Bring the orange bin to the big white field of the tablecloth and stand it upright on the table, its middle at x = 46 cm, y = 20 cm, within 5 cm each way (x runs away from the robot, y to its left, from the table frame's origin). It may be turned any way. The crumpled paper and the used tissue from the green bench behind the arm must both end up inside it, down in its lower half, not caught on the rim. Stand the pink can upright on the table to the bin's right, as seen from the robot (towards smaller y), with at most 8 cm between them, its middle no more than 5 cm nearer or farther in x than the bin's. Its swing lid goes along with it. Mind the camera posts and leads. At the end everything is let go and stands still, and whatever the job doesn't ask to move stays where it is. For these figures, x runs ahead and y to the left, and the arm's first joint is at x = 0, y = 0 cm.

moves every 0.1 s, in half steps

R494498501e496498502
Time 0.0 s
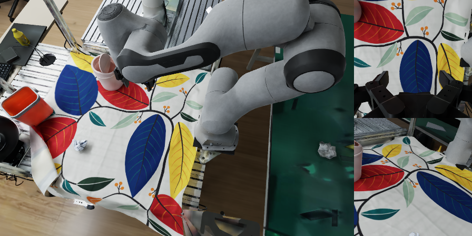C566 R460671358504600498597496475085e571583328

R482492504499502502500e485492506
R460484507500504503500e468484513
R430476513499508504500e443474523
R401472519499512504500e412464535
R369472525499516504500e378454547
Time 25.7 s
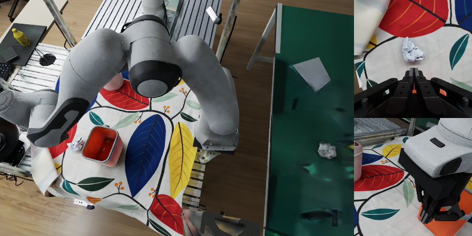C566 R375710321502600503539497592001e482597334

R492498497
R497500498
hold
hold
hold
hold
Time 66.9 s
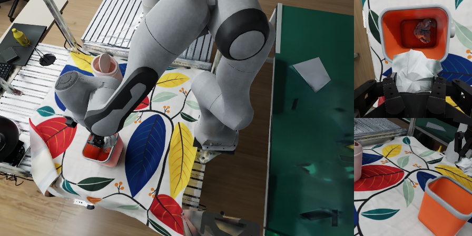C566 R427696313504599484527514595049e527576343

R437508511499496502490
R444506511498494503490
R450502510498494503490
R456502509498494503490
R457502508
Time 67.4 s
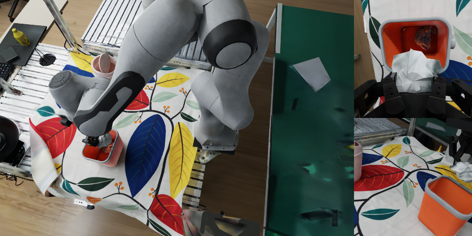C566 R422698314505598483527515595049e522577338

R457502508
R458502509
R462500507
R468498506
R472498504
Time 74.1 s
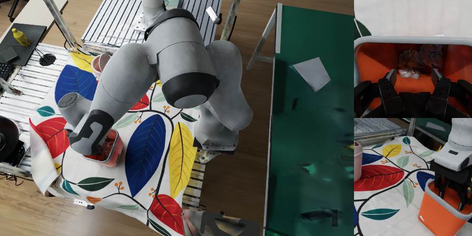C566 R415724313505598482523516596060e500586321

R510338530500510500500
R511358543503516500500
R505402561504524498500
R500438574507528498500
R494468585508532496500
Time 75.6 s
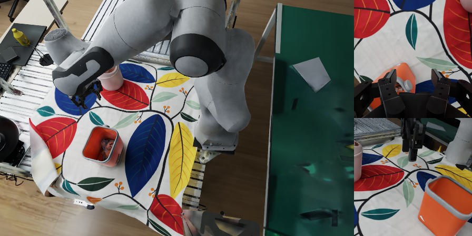C566 R405695354498599485568512572060e510580337

R474496595510538493500
R474498593509540492500
R472498591508540493500
R472498591508540493500
R471498593509540494500
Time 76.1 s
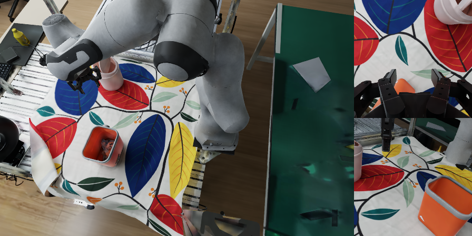C566 R400694373497599490583508555060e503583336

R471498593509540494500
R471496593508540493500
R473496594508540493500
R471494596508542493500
R471494596509542494500
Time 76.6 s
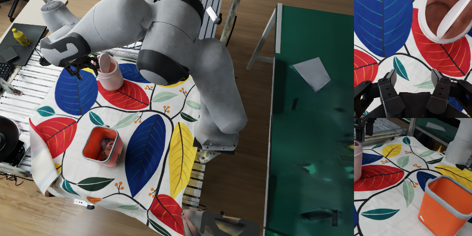C566 R396693390497600493593505536060e494588337

R471494596509542494500
R471494596509540494500
R470492597508540493500
R478494571506532495500
R478494566506530495500
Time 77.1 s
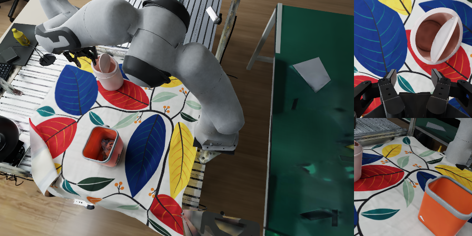C566 R391692405498600495599503517060e485594340

R480492560506528495500
R482490559506528495500
R485490546506522495500
R488490543507520498500
R489490539507520498500
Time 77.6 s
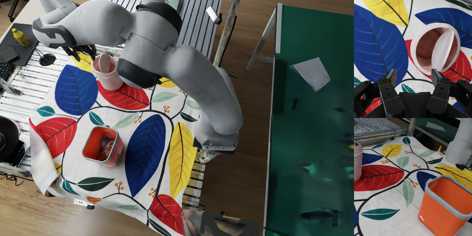C566 R389692413499600497600501507060e480598342

R491490536505520496500
R492488534504518498500
R492488534504518498500
R493490532504518498500
R492490531505518496500
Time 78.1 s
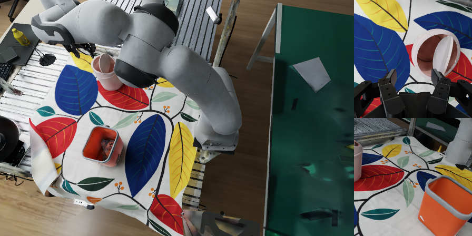C566 R388692417499600498600501501060e478601344

R493490530505516496500
R493490522506514499500
R494490518506512499500
R498490513504510498500
R499488512504510498500
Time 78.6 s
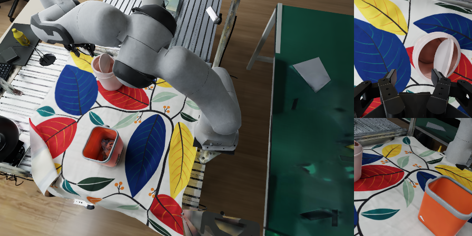C566 R387692419500600498600500499060e477602344

R499488512503510500500
R500488513503510500500
R502490511503508500500
R503492510504506498500
R501496506
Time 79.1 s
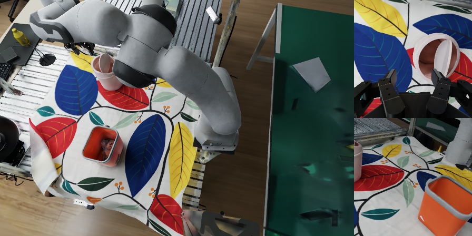C566 R387690420500600499600500494060e477602345

hold
hold
hold
hold
R504498498
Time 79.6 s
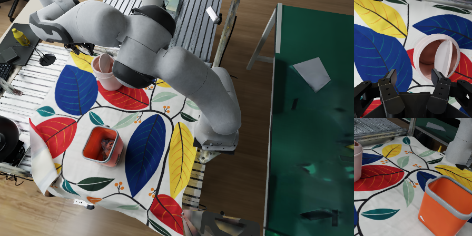C566 R386691421500600500600500494060e476603345

R504498498
R504498498
R504500498
R506500499
R504502501
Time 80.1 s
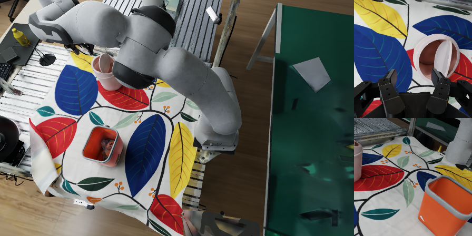C566 R386690420500600500600500494060e476603344

R504502501
R508514503499506502474
R510528507499514502474
R514544511499522502476
R514558515499526502491
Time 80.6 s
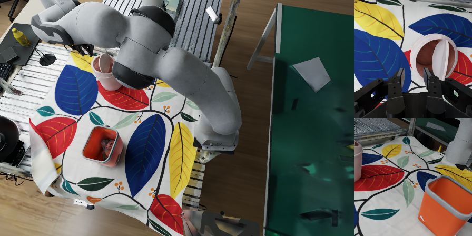C566 R388692421502600500599498489034e476603344

R506566515499524504500
R500566513498520506500
R496560509497514508500
R494542505497510508500
R490534503497506508500
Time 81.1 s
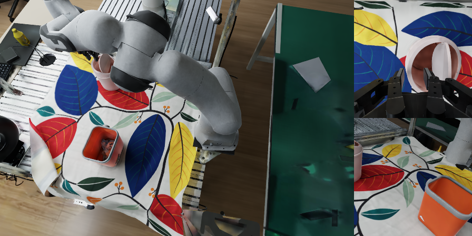C566 R391703423505600502597496478034e473607344

R487528500496504509500
R486528499496504509500
R486530499494504511500
R487530498494502511500
R487532498496502509500
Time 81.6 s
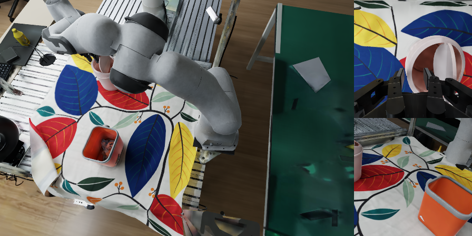C566 R391706423505600502597496477034e472608344

R488530499496502509500
R487524498496502509500
R486520499494502511500
R486514499494502511500
R488512499494502511500
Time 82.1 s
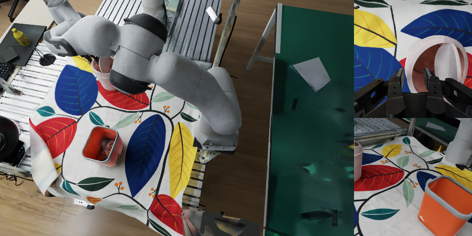C566 R391709423505600502597496477034e472609344

R488510499494502511500
R487510498494502511500
R491508498494500508500
R496504499496498505500
hold
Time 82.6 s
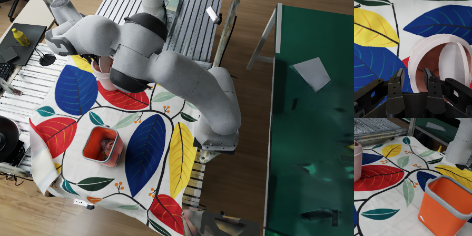C566 R390711424501600500597499475034e471609345

R500496497
R499496494
R501496496
R501496496
R501496496
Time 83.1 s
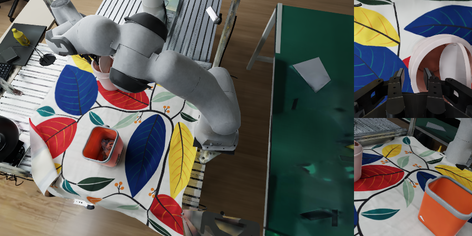C566 R389711424500600500597500476034e472609345

R501496496
R502496497
R502496497
R504498498
hold
hold
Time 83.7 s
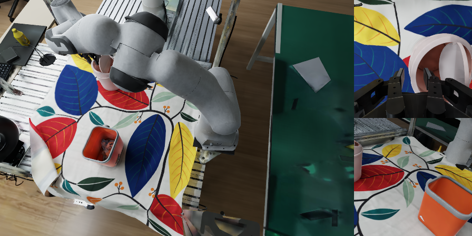C566 R389710423500600500597500476034e472608345

hold
hold
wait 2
R500500500500500500466
R500498500500500500466
R500498500500500500467
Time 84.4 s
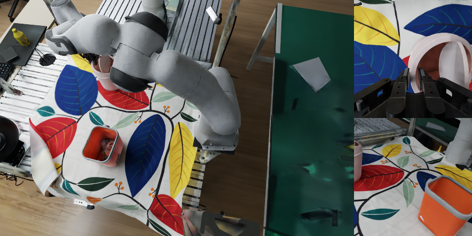C566 R389710423500600500597500476015e472608345

R502498501500500500483
R500498500500500500487
R499496502500500500487
R501468498500500500487
R501440496
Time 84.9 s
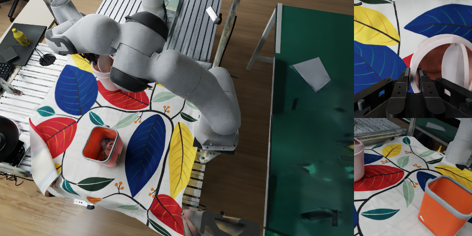C566 R389710423500600500597500476013e472608345

R509424474
R521418455
R532438434501502498490
R540462420
R544484413502506497490
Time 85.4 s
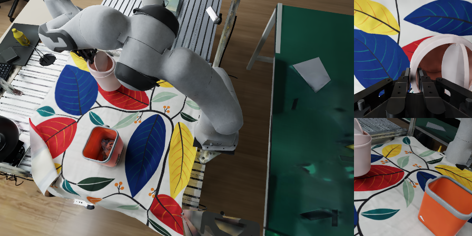C566 R391698413498600499598502478013e480599340

R545494416504506498490
R542498419504506501490
R542496424504506501490
R540492425504506501490
R540488425505506504490
